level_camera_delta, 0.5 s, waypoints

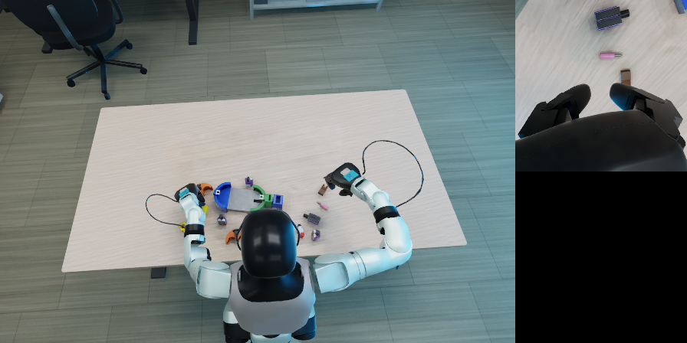R 254 930 425, 0 100 0, -75 0 66, 21, tips -11 67 126, -10 96 123, -47 42 56. L -237 1059 430, 38 92 -10, -29 22 93, 3, tips 8 76 122, 8 86 126, 46 40 54. Camera 1105, -2 88 47, 100 2 0

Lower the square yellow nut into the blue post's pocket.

R500500500500500500506t500500500i500499500m500500500 L500500500500500500530t502489503i503510504
